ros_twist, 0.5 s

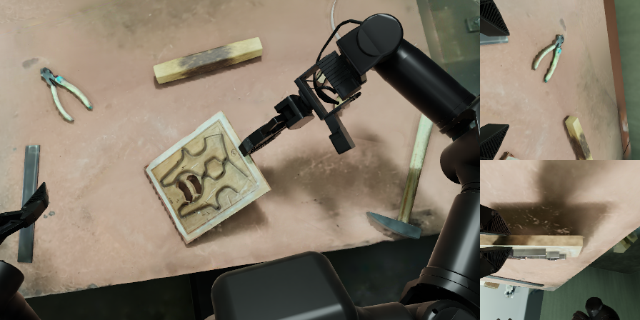R 370 -22 104, -31 79 -54, -20 50 84, 15. L 370 437 162, 75 -32 -58, -38 -92 2, 103. Camera 165 27 921, 22 -3 -98, -16 -99 0

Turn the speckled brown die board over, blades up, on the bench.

right_twist: {linear: {x: 0.006, y: -0.016, z: -0.045}, angular: {x: 0.09, y: 0.04, z: 0.00}}
right_gripper: {position: 0.000}
left_twist: {linear: {x: 0.000, y: 0.000, z: 0.000}, angular: {x: 0.00, y: 0.00, z: 0.00}}
left_gripper: {position: 0.103}
